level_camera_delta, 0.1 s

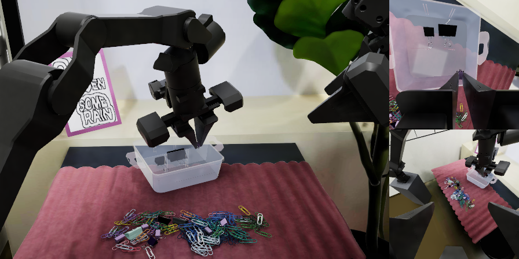R 154 191 449, -67 67 33, 45 0 89, 86. L 4 379 694, 15 95 26, 88 -25 40, 5. Camera 462, 0 45 89, 100 0 0

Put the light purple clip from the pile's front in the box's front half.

R500500500500500500501 L497534518495501503495
